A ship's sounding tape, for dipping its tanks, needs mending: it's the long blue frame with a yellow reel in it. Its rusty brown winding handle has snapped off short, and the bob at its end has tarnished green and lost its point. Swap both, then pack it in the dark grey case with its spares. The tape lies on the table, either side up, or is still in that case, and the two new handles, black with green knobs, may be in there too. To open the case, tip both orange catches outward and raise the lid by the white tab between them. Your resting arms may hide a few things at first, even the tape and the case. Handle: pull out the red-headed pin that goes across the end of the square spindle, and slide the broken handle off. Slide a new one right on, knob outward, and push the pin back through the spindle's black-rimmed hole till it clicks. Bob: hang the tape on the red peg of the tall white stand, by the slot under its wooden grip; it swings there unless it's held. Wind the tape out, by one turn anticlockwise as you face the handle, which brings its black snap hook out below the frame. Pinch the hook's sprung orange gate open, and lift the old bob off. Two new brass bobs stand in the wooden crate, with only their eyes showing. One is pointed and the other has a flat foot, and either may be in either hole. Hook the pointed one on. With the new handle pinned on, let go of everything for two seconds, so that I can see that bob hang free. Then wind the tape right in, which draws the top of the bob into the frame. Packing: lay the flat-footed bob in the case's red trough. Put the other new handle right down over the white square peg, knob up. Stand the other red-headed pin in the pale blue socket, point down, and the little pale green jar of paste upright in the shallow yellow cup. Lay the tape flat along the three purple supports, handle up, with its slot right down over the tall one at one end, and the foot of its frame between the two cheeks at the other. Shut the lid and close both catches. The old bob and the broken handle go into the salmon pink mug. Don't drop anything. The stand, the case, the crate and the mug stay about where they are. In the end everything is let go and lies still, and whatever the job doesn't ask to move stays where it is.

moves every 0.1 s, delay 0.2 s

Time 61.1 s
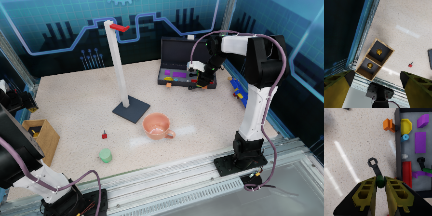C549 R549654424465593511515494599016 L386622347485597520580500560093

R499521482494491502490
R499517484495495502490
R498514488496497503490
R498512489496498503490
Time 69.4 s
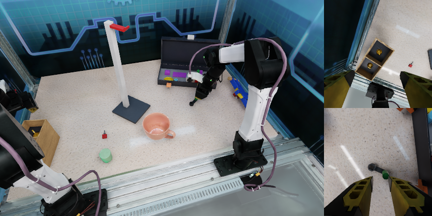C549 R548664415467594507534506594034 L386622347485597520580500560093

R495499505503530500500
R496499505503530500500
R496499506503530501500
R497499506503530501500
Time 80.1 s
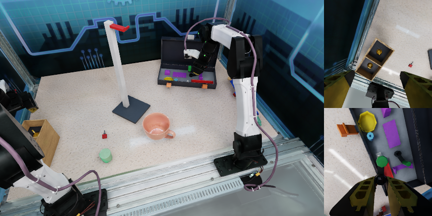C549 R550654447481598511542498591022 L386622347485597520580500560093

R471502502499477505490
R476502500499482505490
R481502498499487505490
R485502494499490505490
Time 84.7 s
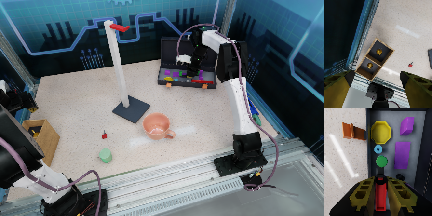C549 R541662451474596504509498600022 L386622347485597520580500560093

R500514499497499501490
R500514499497499501490
R500512499497499501490
R500508500
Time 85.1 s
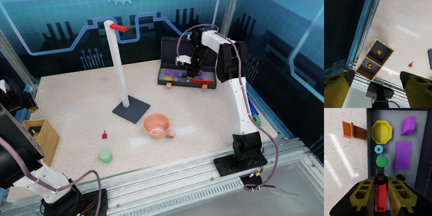C549 R540663451474596504508499600022 L386622347485597520580500560093

R500502501
R501497501
R500496501
R500497500
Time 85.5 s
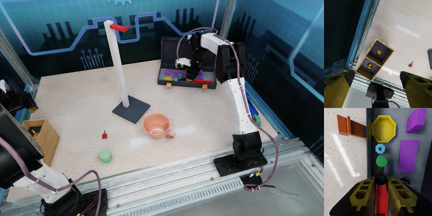C549 R540667451473596501508501600022 L386622347485597520580500560093

R500498499
R500499498
R501500498
R501500498
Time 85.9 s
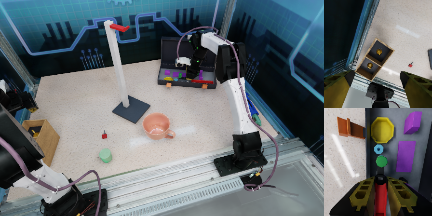C549 R540666452473596502508500600022 L386622347485597520580500560093

R501500498
R501500498
R502500497
R502500497
R502500497
R502500497
R501499497
R501497498
R500496500
R500494502
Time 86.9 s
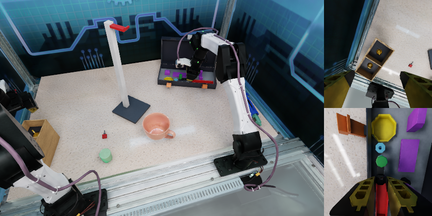C549 R541667450473596500508502600022 L386622347485597520580500560093

R500493502
R500493502
R500493502
R500494502
R500497502
R500499501
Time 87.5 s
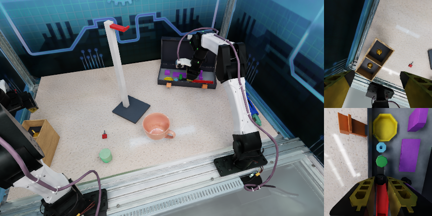C549 R541667450473596500508502600022 L386622347485597520580500560093

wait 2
R500500502
R500500502
R500500502
R499500502
R499500502
R499500502
hold
R500502500
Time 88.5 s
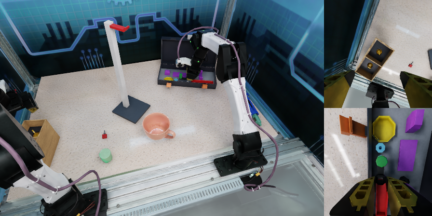C549 R541666451473596501508501600022 L386622347485597520580500560093

R500504499
R500505499
R500504498
R500505498
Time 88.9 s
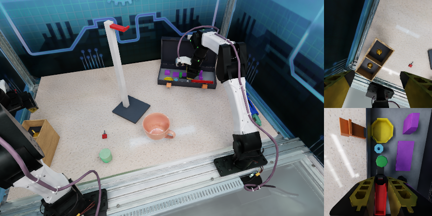C549 R541665452473596503508500600022 L386622347485597520580500560093

R501506497
R501506497
R501506498
R501505497
R501505496
R501505497
R501505497
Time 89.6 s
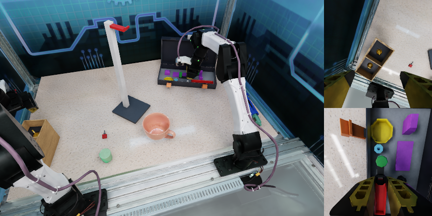C549 R541665452473596503508500600022 L386622347485597520580500560093

R501505497
R501505497
R501505497
R501505497
R500504498
R500502500
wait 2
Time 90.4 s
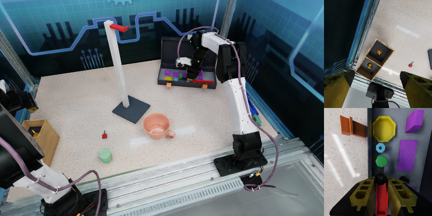C549 R541666451473596501508501600022 L386622347485597520580500560093

hold
R500502501
R500503501
R499504501500501500490
R499504503
R499504504
R498505504
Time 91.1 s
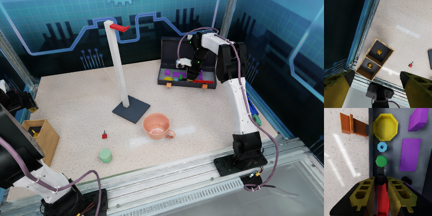C549 R541667450473596500508502600022 L386622347485597520580500560093

R498506505
R498506506
R498505505
R498505504
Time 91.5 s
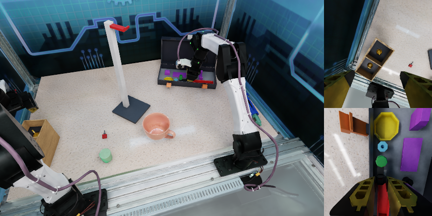C549 R541667450473596499508503600022 L386622347485597520580500560093

R498504504
R498503504
R498503504
R498503503
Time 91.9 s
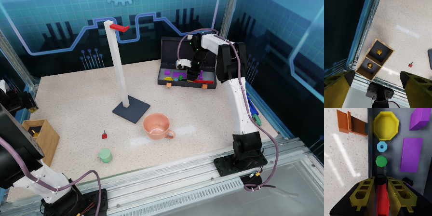C549 R541668450473596500508502600022 L386622347485597520580500560093

R499503503
R499502502
hold
hold
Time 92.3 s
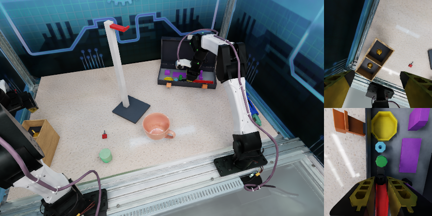C549 R541669451473596501508501600022 L386622347485597520580500560093

hold
R500500499499501499514
R500500499499501499506
R500500499499501499505
